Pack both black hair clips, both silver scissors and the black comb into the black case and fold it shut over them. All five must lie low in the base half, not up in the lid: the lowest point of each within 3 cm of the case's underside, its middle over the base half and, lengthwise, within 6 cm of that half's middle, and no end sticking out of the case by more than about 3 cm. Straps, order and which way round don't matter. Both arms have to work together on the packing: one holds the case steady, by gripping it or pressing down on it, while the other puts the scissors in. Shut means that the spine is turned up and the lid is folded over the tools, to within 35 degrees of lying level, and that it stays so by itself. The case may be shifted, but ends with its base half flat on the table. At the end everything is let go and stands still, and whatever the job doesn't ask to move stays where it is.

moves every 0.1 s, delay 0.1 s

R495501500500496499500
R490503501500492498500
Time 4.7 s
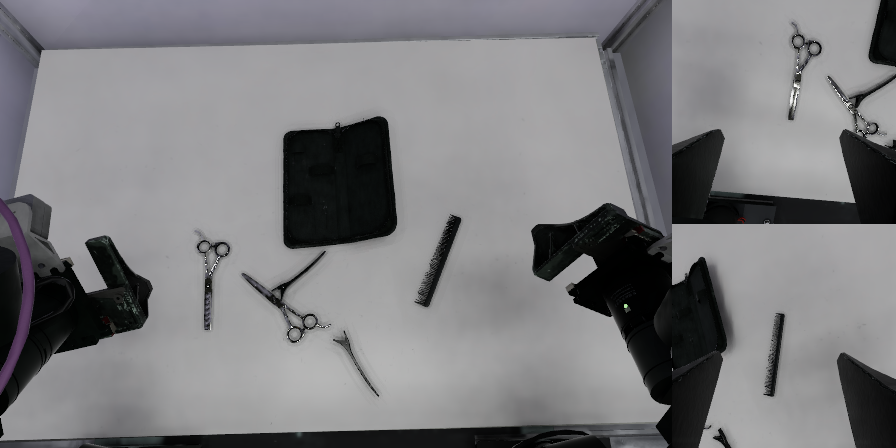C573 R569627286507551586591532473087 L433634273497575567597487520087

R482506501500485496500
R475507502501479494500
R469505504503475493500
R466503505504472492500
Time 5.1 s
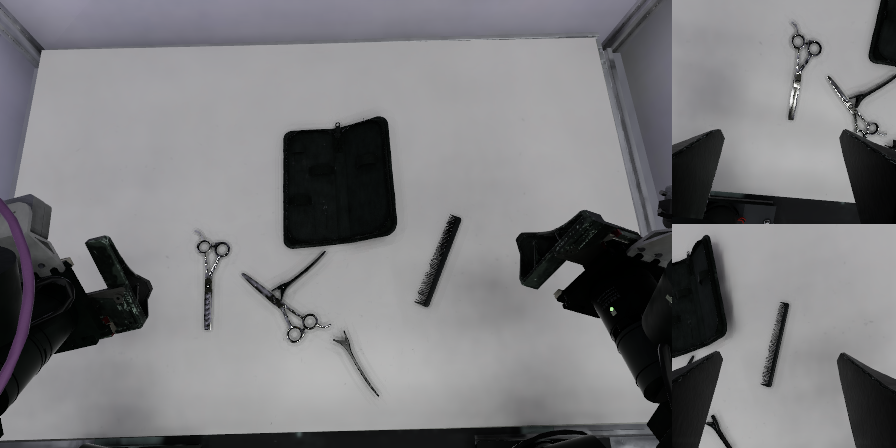C573 R565630285498553585594529484087 L433634273497575567597487520087

R465502506504471492500
R465503507504471492500
R465504507504471492500
R465505506504470492500
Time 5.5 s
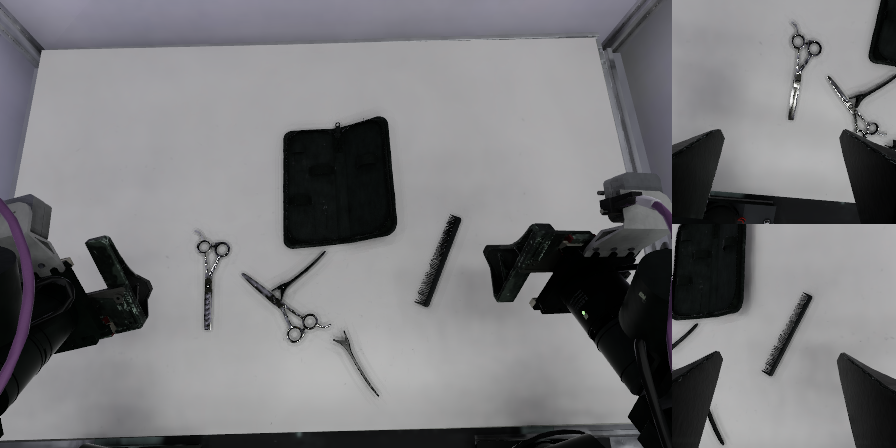C573 R555633286480553582597523509087 L433634273497575567597487520087

R465504505504470492500
R465504505505470493500
R464504504505469493500
R464502504505469493500
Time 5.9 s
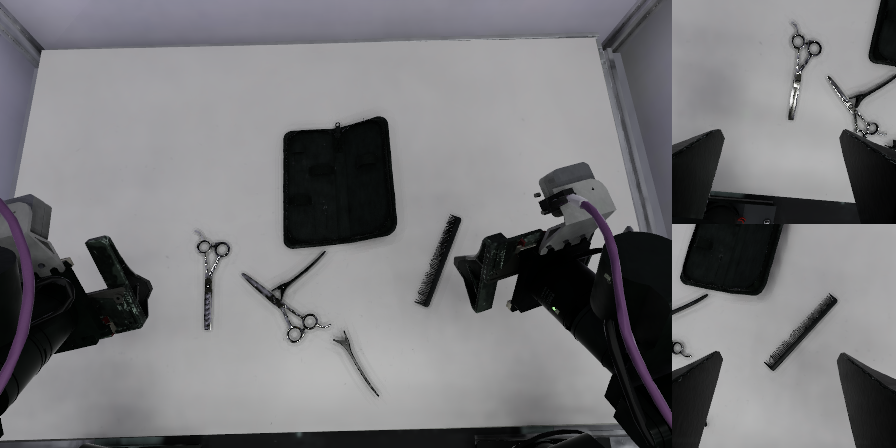C573 R546636286463555574592516535087 L433634273497575567597487520087

R463502504505469493500
R463500504505469493500
R463495505507469495500
R464491507508469496500
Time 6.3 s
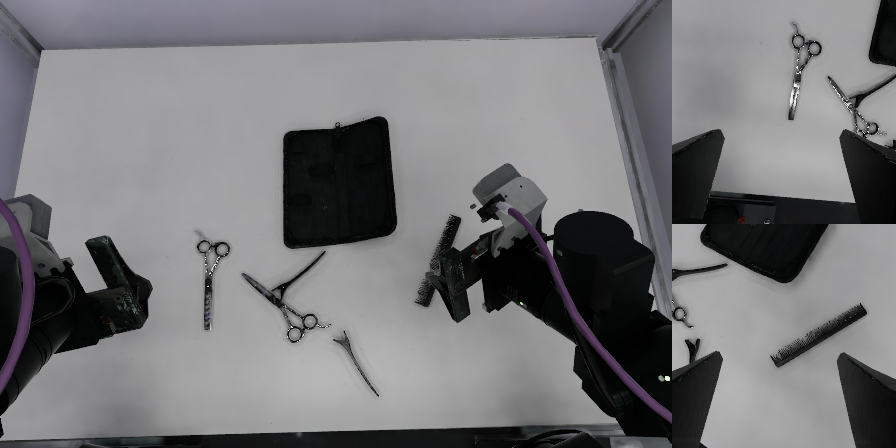C573 R537643285448561560580510559087 L433634273497575567597487520087

R464491506508469496500
R463493506508469496500
R463495504507469496494
R465497502506469495494
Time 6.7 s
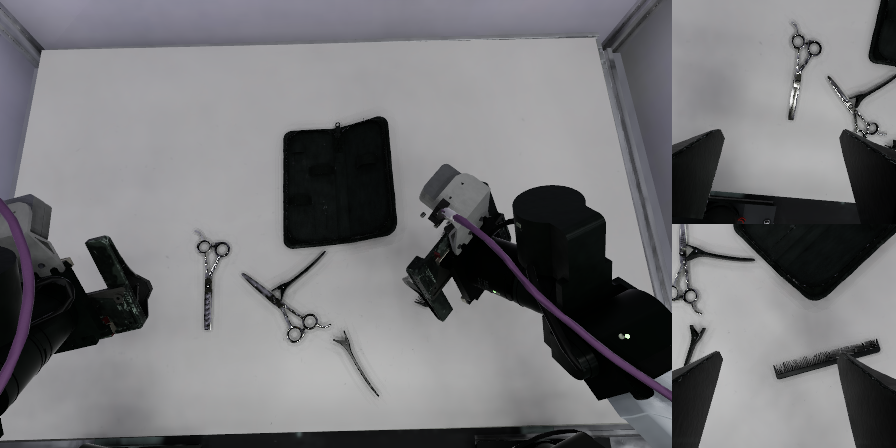C573 R527645286437563546562504579086 L433634273497575567597487520087

R466499502505469495492
R467501500504469495500
R467503499503468495493
R468504497503468495495
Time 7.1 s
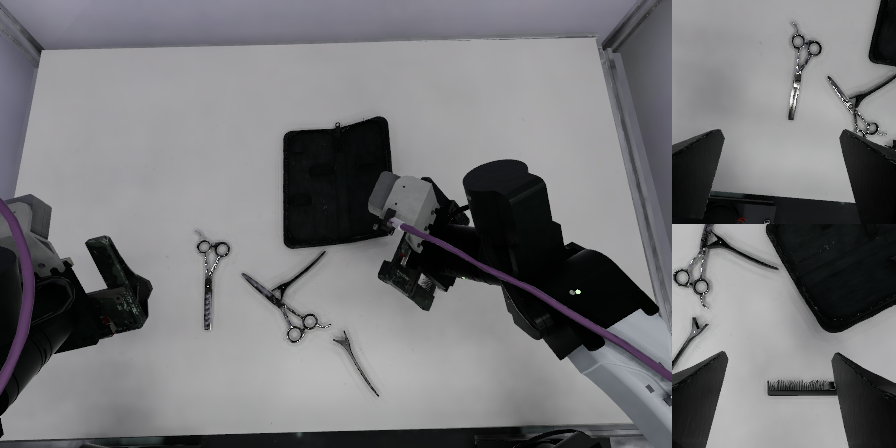C573 R518648287431566529538499592078 L433634273497575567597487520087

R468505497503468495493
R469506495502469495500
R470506495502469495493
R471506494501469495495
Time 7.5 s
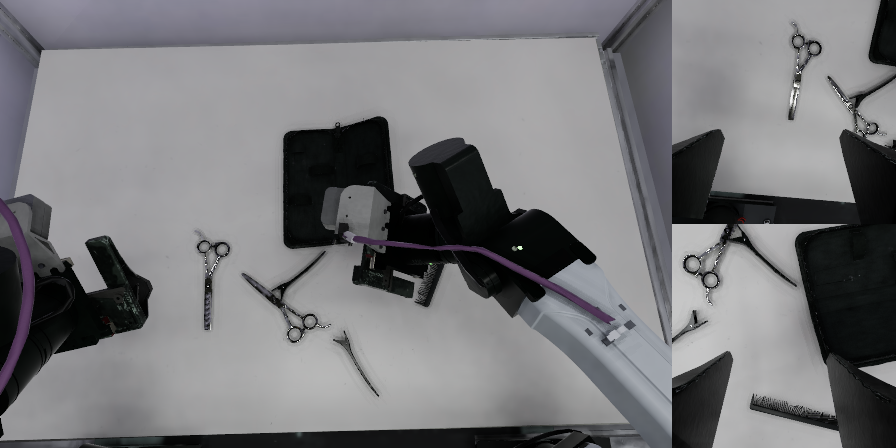C573 R509652287430571511511496599070 L433634273497575566597487520087

R471507493500469495493
R472508492500469495500
R473509491499469494493
R474509490498469494495
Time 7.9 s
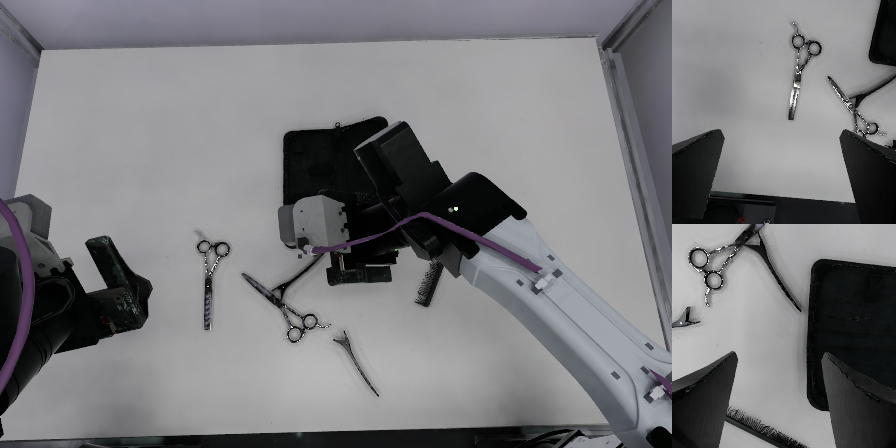C573 R501656288434575496487494599063 L433634273497575566597487520087

R475509490498469494493
R476510488497469494500
R479511486496469493493
R482512486496470492495
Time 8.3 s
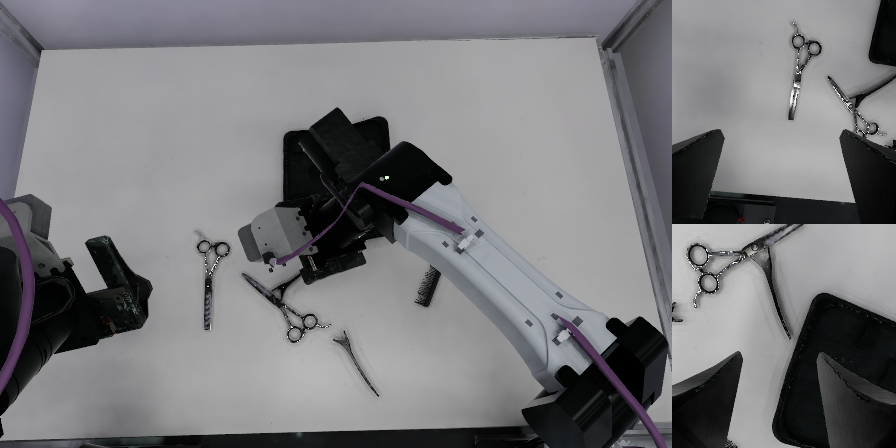C573 R491660289443580481460493591056 L433634273497575566597487520087

R487517485496475493495
R495520484495480493500
R500520484495486494500
R502512489497490495500
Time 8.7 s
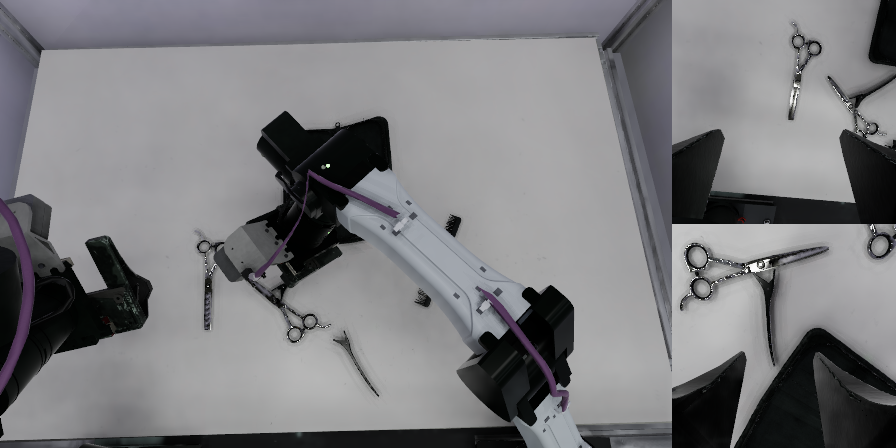C573 R483666288453582468438495578050 L433634273497575566597487520087

R503509492498494497500
R503507493499496498500
R503508494498498499500
R503510494498498498500
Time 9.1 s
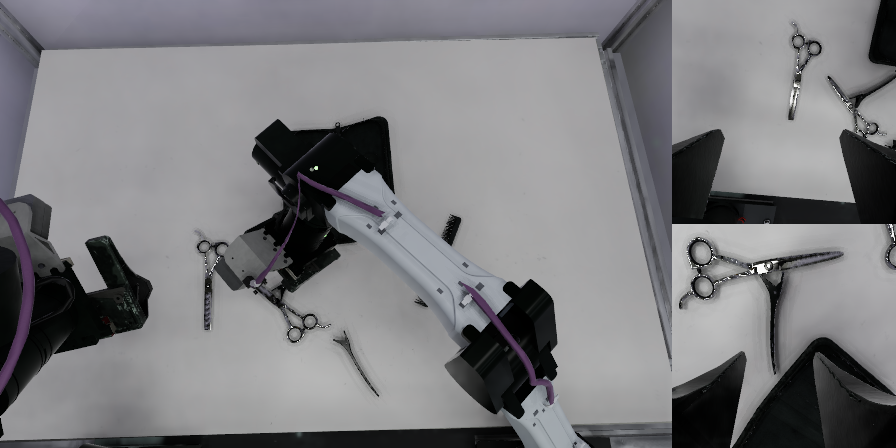C573 R483670287458583464433498574050 L433634273497575566597487520087

R502509495
R501507496
R502510495
R503508494
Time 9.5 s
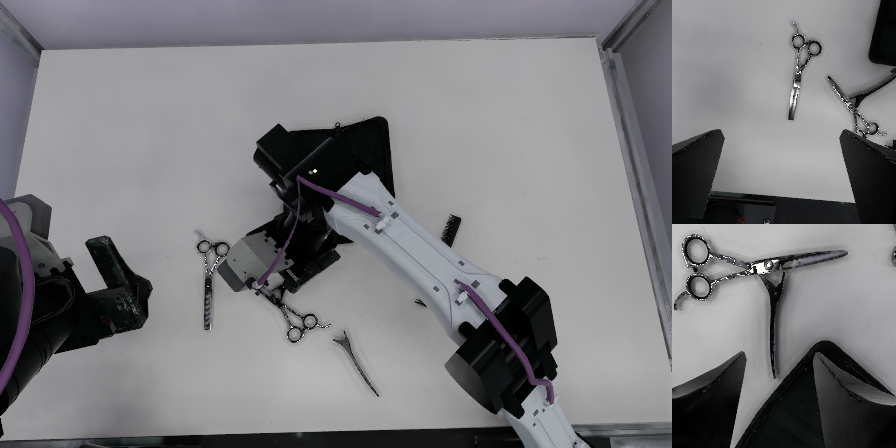C573 R483674287458583463432498573050 L433634273497575566597487520087

R502505494
R502501495
R502500495
R503500494
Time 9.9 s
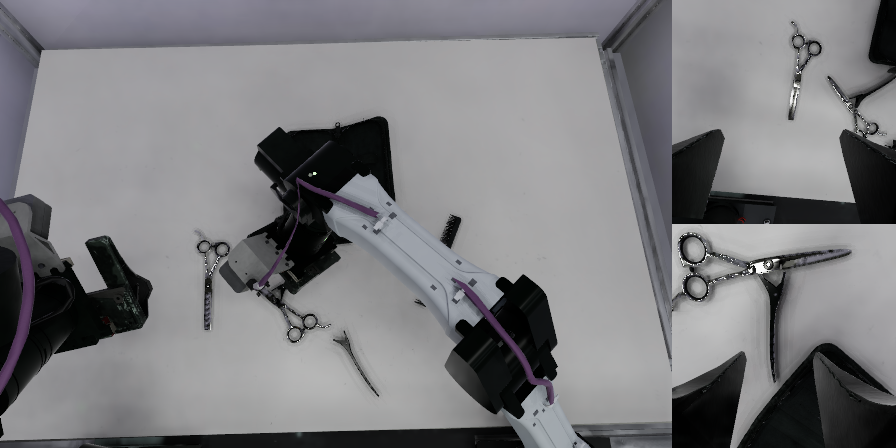C573 R483675287458583463432498573050 L433634273497575566597487520087

R503500494
R503500494
R503500493
R503500493
R503500493
R503500493
R503500493
R503500493
R503500494
R504500494
R504499496
R503499497
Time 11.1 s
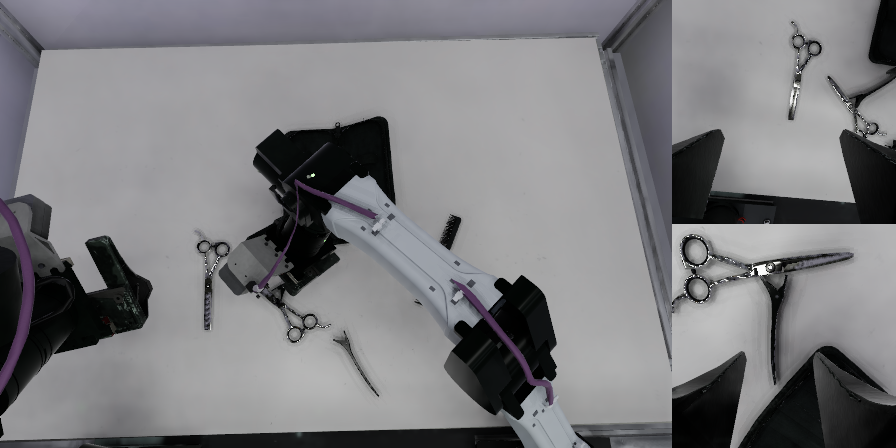C573 R483676286459583463431499573050 L433634273497575566597487520087

R503499497
R503499498
R502499498
R502499498
R502499498
R502498498
R502499498
R502499498
R502499498
R502499498
R500506496499501500489
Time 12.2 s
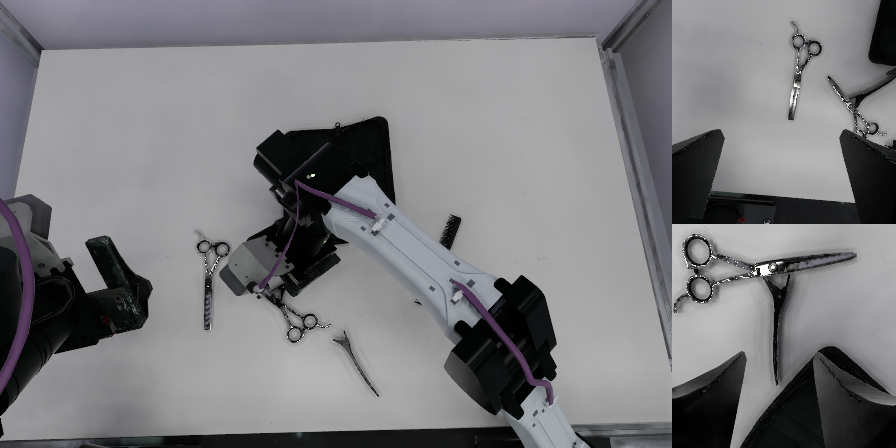C573 R483676286459583462431499573050 L433634273497575566597487520087

R498514495499501500489
R496520494499502500492
R492515498501502502500
R490509502503503503500
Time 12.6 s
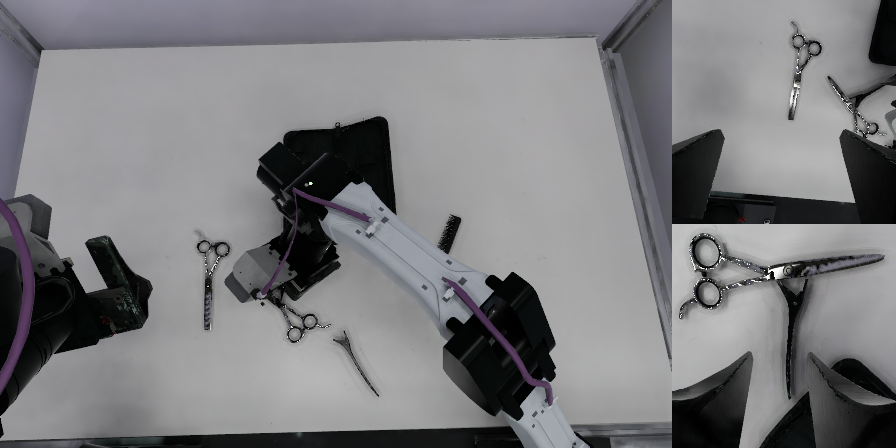C573 R485681283462583460431504572040 L433634273497575566597487520087

R491506504503503503500
R492504505503503503500
R493502506503502503500
R495503505502502503500
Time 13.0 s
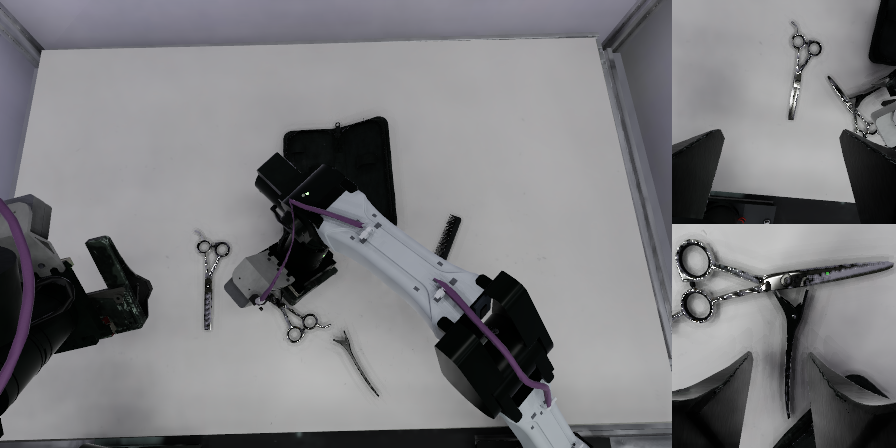C573 R483686282462583460431503573040 L433634273497575566597487520087

R496504504502502502500
R497505503501502502500
R496503504501502502500
R496500504502502502500
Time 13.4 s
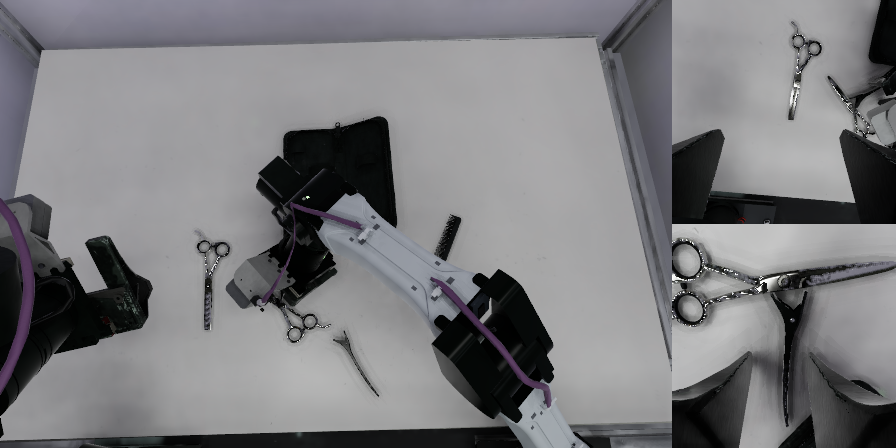C573 R483688282461583461431502573040 L433634273497575566597487520087

R496498504
R497498503
R497498503
R497498503
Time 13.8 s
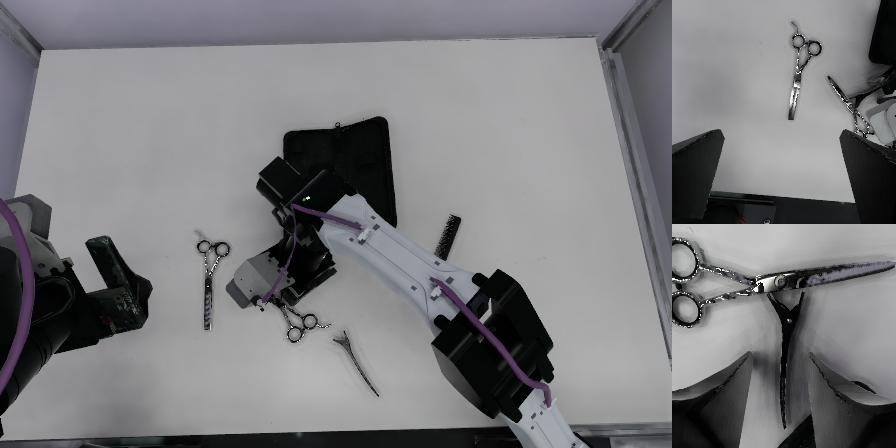C573 R483688283460583461431501573040 L433634273497575566597487520087

R497498503
R497498503
R497498503
R497498502
R498498502
R499498501
R500498501
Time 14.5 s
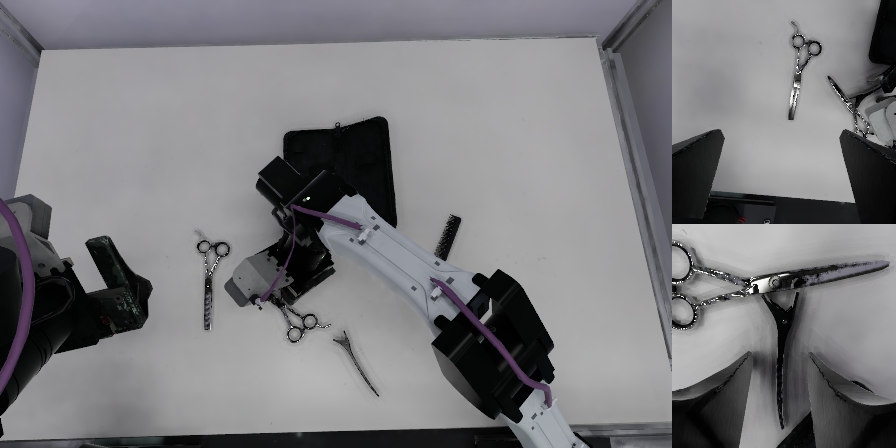C573 R482688283459583462432500574040 L433634273497575566597487520087

R500498500
R500498500
R500498500
R500498500
R500498500
R500498500
R500498500
R500498500500500500460
R500498500500500500460
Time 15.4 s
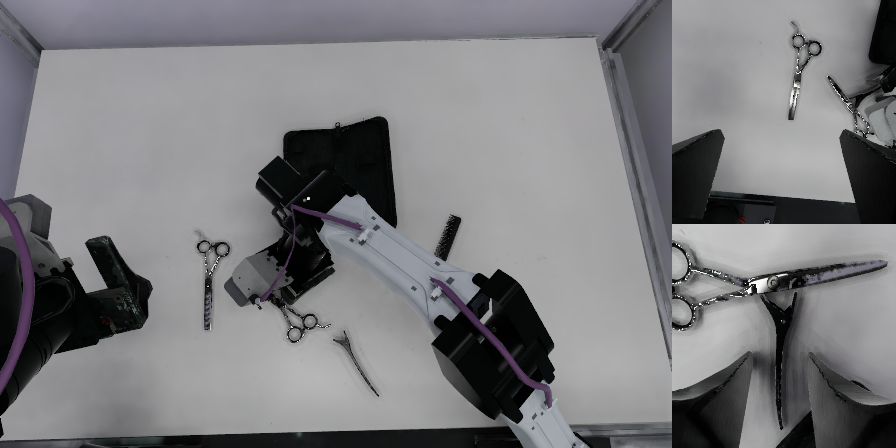C573 R482688283459583463433500574033 L433634273497575566597487520087

R501498499499500500473
R501498499
R501498499
R501498499
R501486499
R501475499
R502466503500504500496
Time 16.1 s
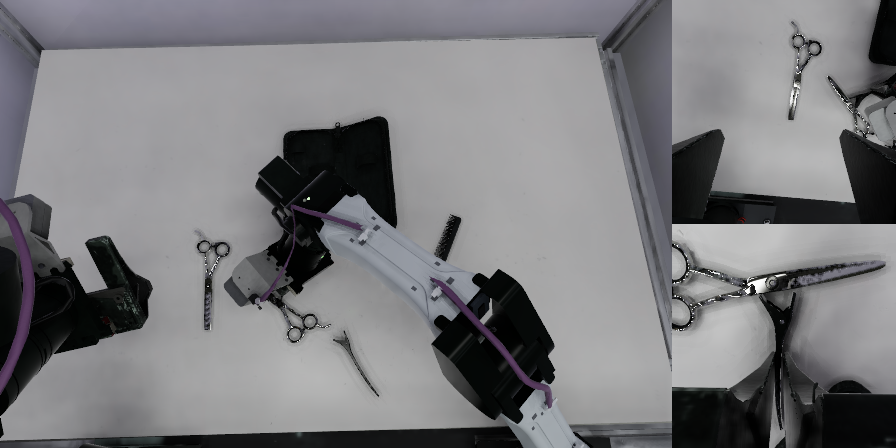C573 R482688283459583463433500574004 L433634273497575566597487520087

R502461508500508501496
R504466510500516500496
R504469511501521501496
R505474515502526501496
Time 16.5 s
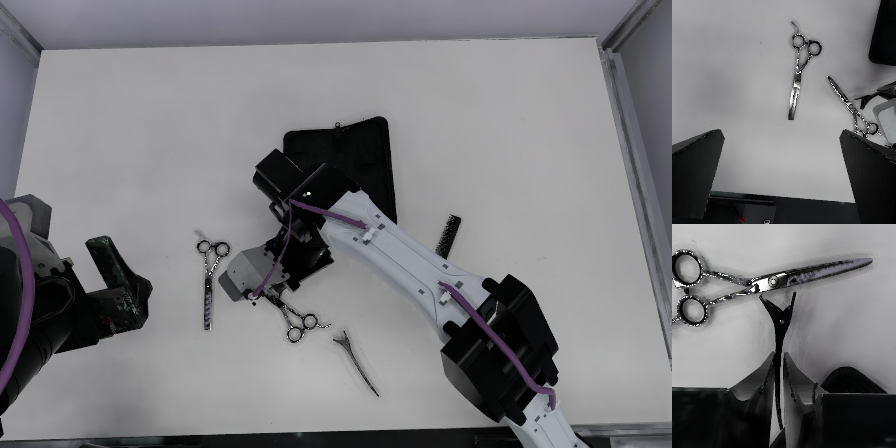C573 R482682283458583464438502578004 L433634273497575566597487520087

R506480519502529501496
R506485524502531501496
R506489527502532502496
R506489528503532502496
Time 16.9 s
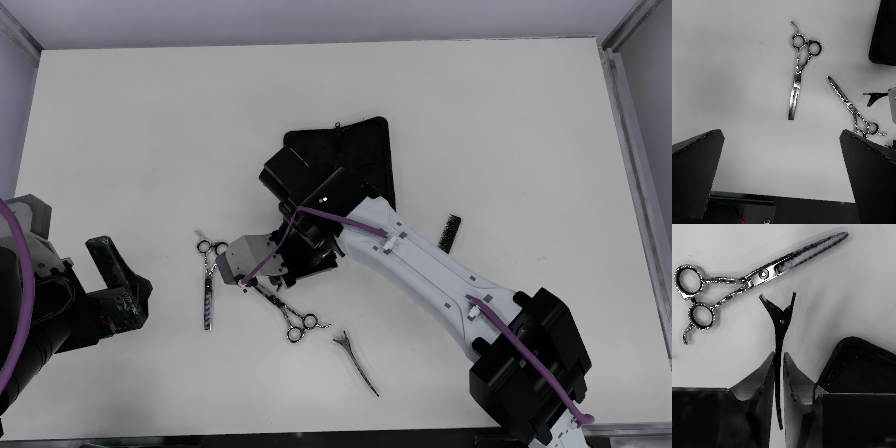C573 R484678285452584474458504591004 L433634273497575566597487520087

R506487529504532502496
R504484530505532503496
R504484530505533503496
R505485530504533503496
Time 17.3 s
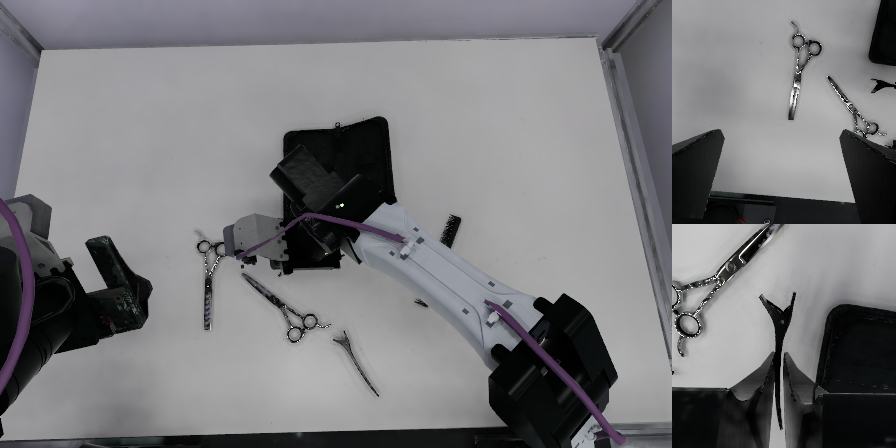C573 R486678289448585488485504599004 L433634273497575566597487520087

R505486531504533503496
R506487531505533503496
R507487531505533502496
R507487531505533502496
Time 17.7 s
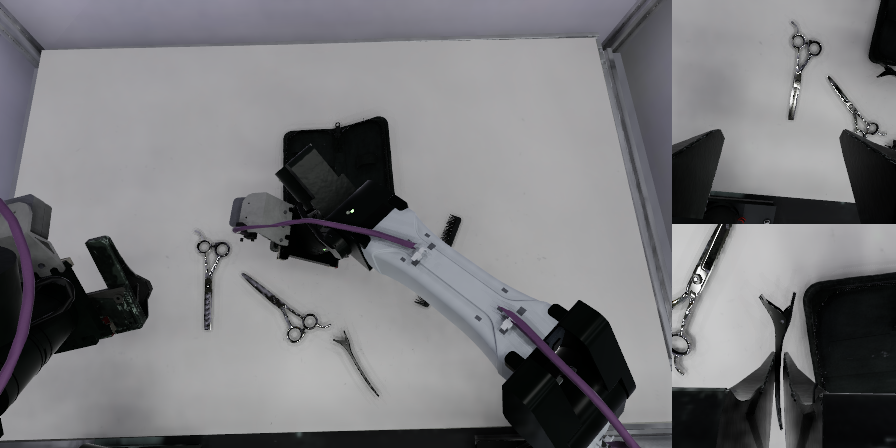C573 R487678293448585503513504599004 L433634273497575566597487520087

R507485532505533503496
R508486531505533503496
R509487530506533503496
R509487531506533503496
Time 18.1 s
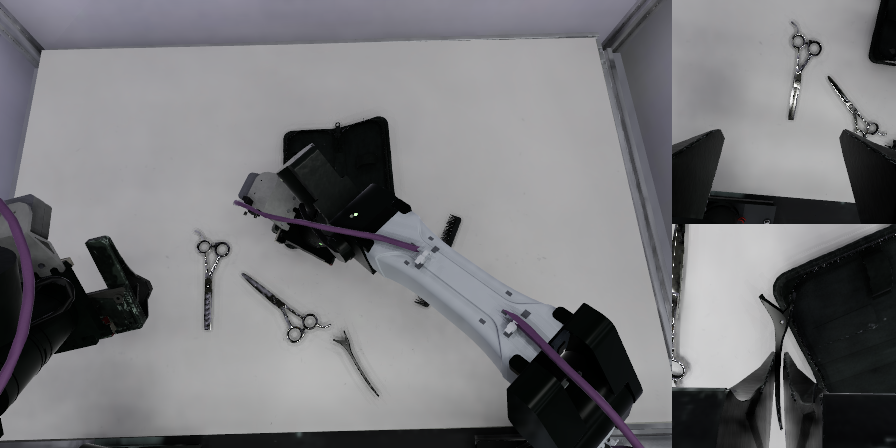C573 R488678297452586517539503592004 L433634273497575566597487520087

R509487531506533502496
R509486531506533502496
R509487531506533502496
R508487532507533502496
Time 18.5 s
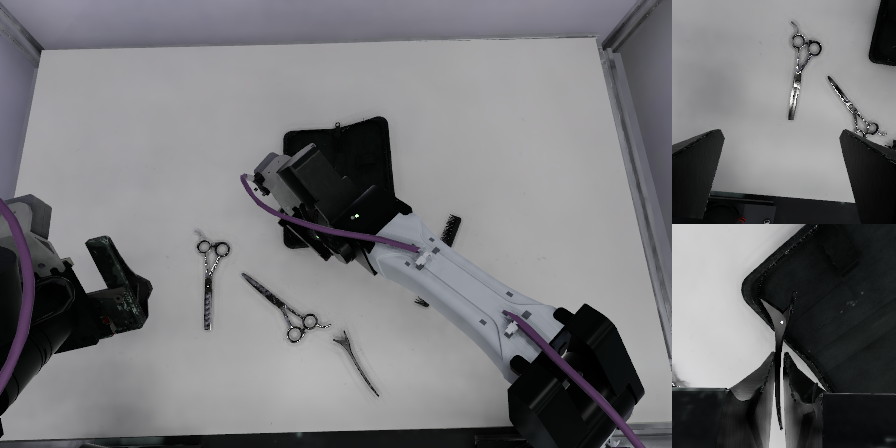C573 R491678301460587529563502578004 L433634273497575566597487520087

R507488533507533502496
R506488535508533502496
R506491534507533502496
R507498531505534501496
